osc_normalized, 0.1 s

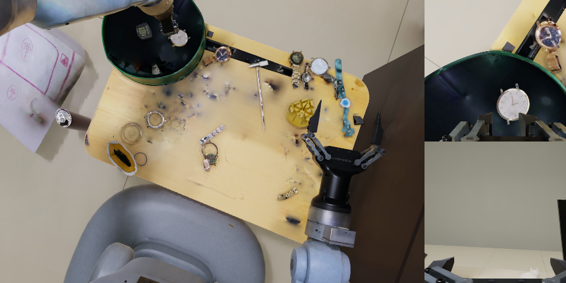R 475 -188 350, 98 19 3, 19 -98 1, 103. L 560 211 106, 6 -7 -100, -82 -58 -1, 30. Camera 293 9 1056, 4 1 -100, 37 -93 1

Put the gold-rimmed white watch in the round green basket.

[0.000, 0.000, 0.000, 0.000, 0.000, 0.000, -1.00, 0.065, 0.074, -0.018, -0.001, -0.009, -0.039, 0.45]
